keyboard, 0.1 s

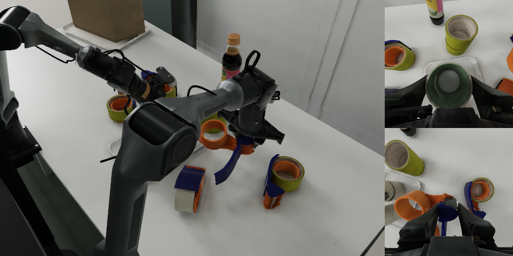R 142 607 604, 6 96 27, 86 8 -50, 40. L -71 660 763, 47 83 31, 54 2 -84, 86. Camera 749, 0 69 73, 100 0 0

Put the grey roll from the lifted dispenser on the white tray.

R> x40 L> z14
